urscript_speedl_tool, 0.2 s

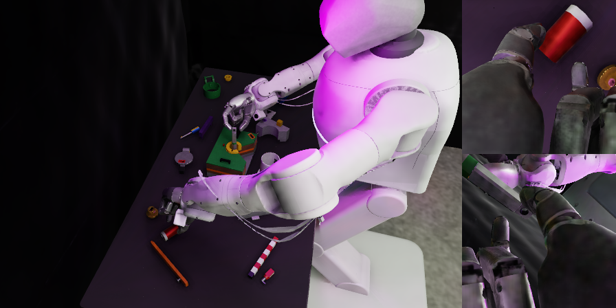R 13 847 927, -7 27 -96, 100 0 -7, 25, tips -48 -76 200, -46 -108 198, -28 -77 98, -6 -78 91, 12 -85 82. L -176 945 602, -38 86 -33, -64 0 77, 42, tips -51 71 198, -49 123 198, -26 79 99, -6 81 93, 13 87 83. Camera 994, 0 72 69, 100 0 0

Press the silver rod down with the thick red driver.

speedl(in_tool([0.000, 0.000, 0.000, 0.00, 0.00, 0.00]), a=5) # right
rq_move(179) # right
set_thumb([0.000, 0.000, 0.000]) # right
set_index([0.000, 0.000, 0.000]) # right
set_middle([0.000, 0.000, 0.000]) # right
set_ring([0.000, 0.000, 0.000]) # right
set_little([0.000, 0.000, 0.000]) # right
speedl(in_tool([0.000, 0.008, 0.025, -0.01, 0.00, 0.07]), a=5) # left
rq_move(136) # left
set_thumb([0.000, 0.000, 0.000]) # left
set_index([0.000, 0.000, 0.000]) # left
set_middle([0.000, 0.000, 0.000]) # left
set_ring([0.000, 0.000, 0.000]) # left
set_little([0.000, 0.000, 0.000]) # left
